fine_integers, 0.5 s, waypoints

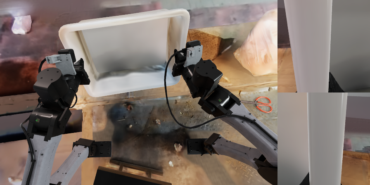R 359 -108 368, 95 25 -21, 25 -97 -3, 13. L 319 266 380, 94 -7 -34, -4 -100 8, 12. Camera 26 50 856, 33 0 -94, -3 -100 -1
35921,-10799,36775,-22943,-2585,-18555,1271,31948,26586,38019,24928,178,17520,1214

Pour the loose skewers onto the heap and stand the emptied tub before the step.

20738,-15215,26976,-27911,-1881,-10308,0,18246,22619,28431,28864,714,8561,0
